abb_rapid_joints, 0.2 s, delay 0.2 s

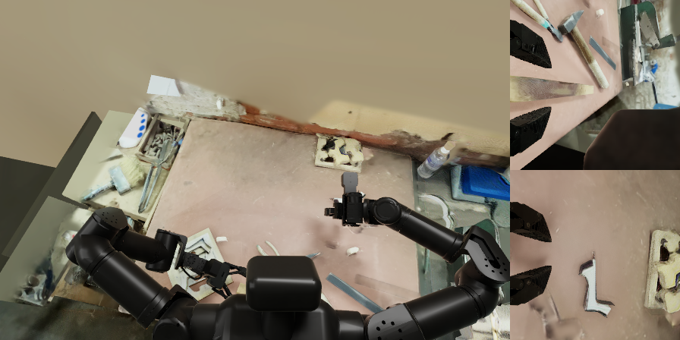R joints -94 -70 99 -123 -146 28 -67, 418 -240 88, 33 -1 -94, -3 -100 0, 38. L joints 59 126 0 -130 34 -35 -12, 123 62 69, -30 -86 -41, -94 33 -1, 59. Camera -22 36 1176, 49 3 -87, 4 -100 -1
T_ROB_R: MoveAbsJ [-94.2,-70.4,99.5,-123.2,-146.4,28.5,-67.3], vmax, fine, tool0;
T_ROB_R: g_MoveTo 37.6;
T_ROB_L: MoveAbsJ [58.9,126.4,-0.1,-129.6,33.9,-35.1,-11.5], vmax, fine, tool0;
T_ROB_L: g_MoveTo 59.1;

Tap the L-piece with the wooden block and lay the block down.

T_ROB_R: g_MoveTo 38.4;
T_ROB_L: MoveAbsJ [70.0,130.3,11.2,-132.0,34.7,-27.5,-6.3], vmax, fine, tool0;
T_ROB_L: g_MoveTo 59.7;
